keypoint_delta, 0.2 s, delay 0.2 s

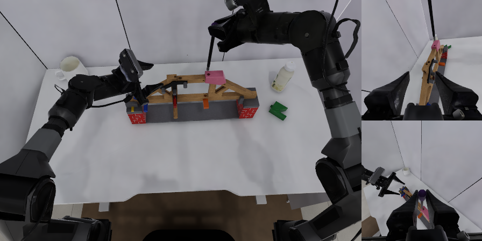R 78 392 437, -66 49 57, 65 -1 76, 17. L -89 550 418, 71 45 54, 44 31 -84, 59. Camera 834, -2 90 44, 100 2 0

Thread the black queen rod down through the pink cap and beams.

R503515509514502515493502489 L497503501500505497496502505
